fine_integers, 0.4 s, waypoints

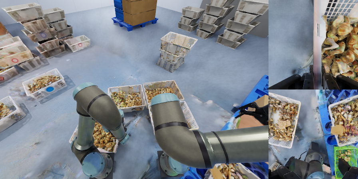R 111 -527 745, -6 19 -98, -94 -34 -1, 88. L 270 146 166, -20 6 -98, 25 97 1, 15. Camera -41 8 1238, 63 -1 -78, -3 -100 -1
11114,-52731,74521,-24634,17324,2429,8760,27043,14595,16614,-3634,-29085,-565,1545

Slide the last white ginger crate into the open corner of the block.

11123,-52714,74537,-24644,17327,2417,8748,27146,13343,16829,-3633,-29142,-415,37
